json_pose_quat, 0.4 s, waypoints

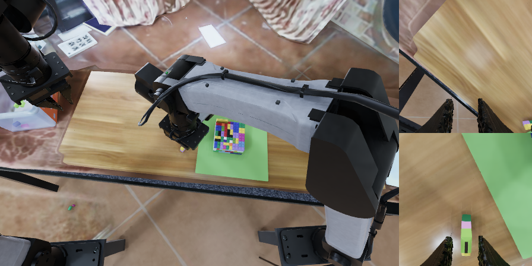R 264 9 36, -1 0 -100, -62 -78 0, 24. L 316 268 161, -1 1 -100, 62 -79 -1, 23. Camera 55 -2 550, 41 -5 -91, -6 -100 3
{"right": {"position": [0.264, 0.009, 0.036], "rotation": [0.001, 0.944, -0.329, -0.004], "gripper": 0.024}, "left": {"position": [0.316, 0.268, 0.161], "rotation": [0.005, -0.945, -0.326, 0.002], "gripper": 0.023}}

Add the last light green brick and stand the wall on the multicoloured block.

{"right": {"position": [0.263, 0.000, 0.086], "rotation": [0.004, 0.947, -0.322, -0.004]}, "left": {"position": [0.315, 0.268, 0.160], "rotation": [0.004, -0.946, -0.326, 0.000]}}
